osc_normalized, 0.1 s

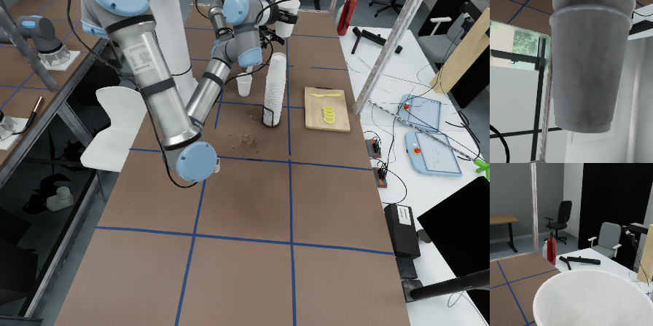R 497 -127 560, 55 75 -36, 81 -58 3, 81. L 472 -102 426, 56 -83 1, 83 55 -10, 88. Camera 409 -1123 1010, -3 57 -82, 100 7 2

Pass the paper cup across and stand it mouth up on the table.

[0.000, 0.000, 0.000, 0.000, 0.000, 0.000, -0.86, 0.000, 0.000, 0.000, 0.000, 0.000, 0.000, -1.00]
